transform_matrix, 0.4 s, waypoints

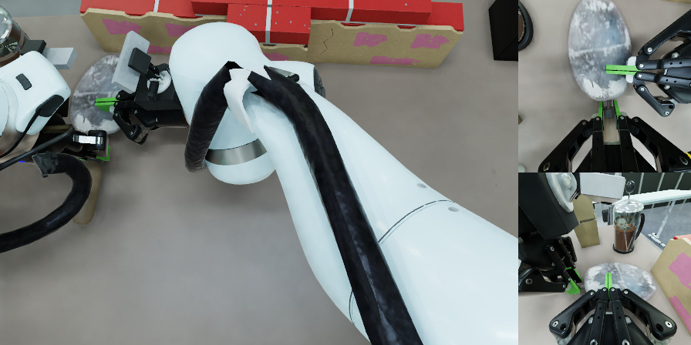R 592 236 42, 18 91 -37, 98 -20 -2, 0. L 517 255 32, 11 -20 -97, -10 -98 19, 23. Camera 300 5 650, 27 0 -96, -5 -100 -1
right matrix: 0.088 0.979 0.182 0.592 0.357 -0.202 0.912 0.236 0.930 -0.016 -0.367 0.042; gripper: 0.000
left matrix: 0.989 -0.096 0.113 0.517 -0.072 -0.977 -0.201 0.255 0.130 0.190 -0.973 0.032; gripper: 0.023

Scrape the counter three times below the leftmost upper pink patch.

right matrix: 0.092 0.981 0.172 0.592 0.370 -0.194 0.909 0.235 0.925 -0.020 -0.381 0.033
left matrix: 0.989 -0.096 0.115 0.525 -0.071 -0.977 -0.201 0.255 0.132 0.190 -0.973 0.031; gripper: 0.000
